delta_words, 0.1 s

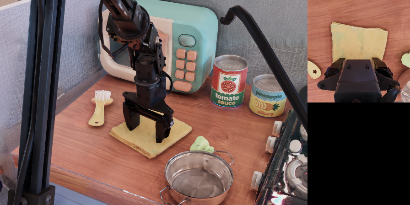R -10 410 545, 1 100 2, 80 0 -59, 51. Camera 431, 0 55 84, 100 0 0

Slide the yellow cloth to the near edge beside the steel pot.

R left 18 down 5 near 29 tipnear 2 ccw 6 tipleft 1
